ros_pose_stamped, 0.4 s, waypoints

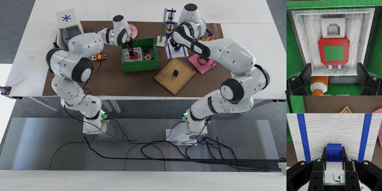R 422 -232 256, 1 0 -100, 12 -99 0, 27. L 476 98 135, 1 -23 -97, 100 10 -1, 83. Camera -310 20 1193, 36 -1 -93, 1 -100 1
right_pose: {position: {x: 0.4222, y: -0.2317, z: 0.2562}, orientation: {x: -0.998, y: -0.060, z: -0.008, w: 0.001}}
right_gripper: {position: 0.0270}
left_pose: {position: {x: 0.4756, y: 0.0978, z: 0.1347}, orientation: {x: 0.667, y: 0.736, z: -0.081, w: 0.081}}
left_gripper: {position: 0.0826}

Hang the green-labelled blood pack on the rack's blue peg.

right_gripper: {position: 0.0002}
left_pose: {position: {x: 0.4753, y: 0.1026, z: 0.1290}, orientation: {x: 0.662, y: 0.743, z: -0.063, w: 0.076}}
left_gripper: {position: 0.0823}
